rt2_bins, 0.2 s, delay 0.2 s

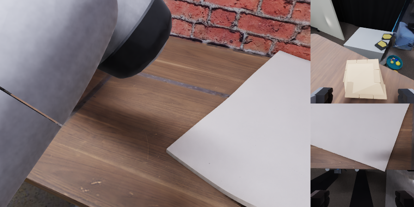R 326 -248 301, -2 -3 -100, 1 -100 3, 78. L 569 639 76, -25 49 -84, 89 46 0, 77. Camera 73 54 546, 69 30 -66, 40 -92 0

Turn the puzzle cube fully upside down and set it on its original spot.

0 128 128 128 128 128 128 2 126 133 133 101 113 129 1
